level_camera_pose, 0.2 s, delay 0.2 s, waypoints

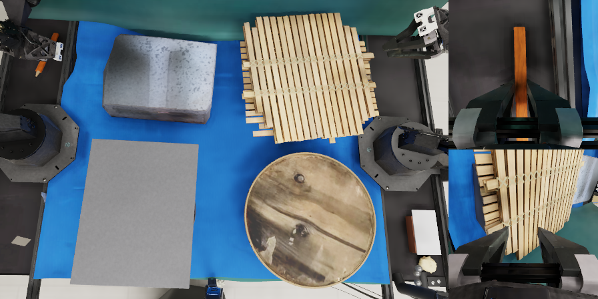R 405 575 368, -70 71 -6, -71 -70 -7, 35. L -457 774 456, 5 94 34, 99 -1 -14, 11. Camera 791, 5 97 23, 100 -5 0
R601644342430571494429430493035 L386694364505594534599499486011

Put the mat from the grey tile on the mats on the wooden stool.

R601644342430571493429429494036 L386694364505594533599499486030
